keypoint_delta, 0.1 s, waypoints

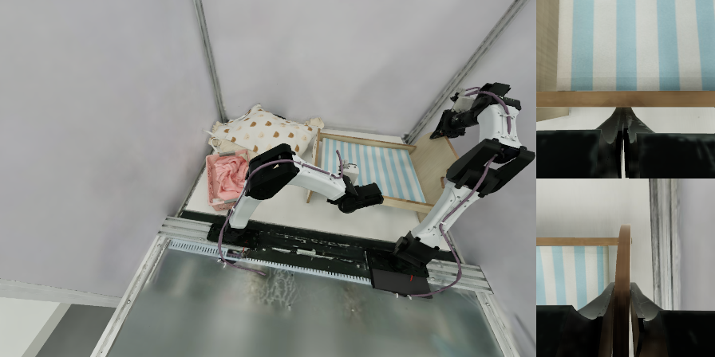R 727 507 634, 12 75 65, 98 3 -22, 12. L 273 633 416, 17 58 80, 97 2 -23, 0. Camera 734, 0 79 62, 100 0 0

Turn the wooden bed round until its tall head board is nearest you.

R509485479518499497494497502 L499490520502503498502503499
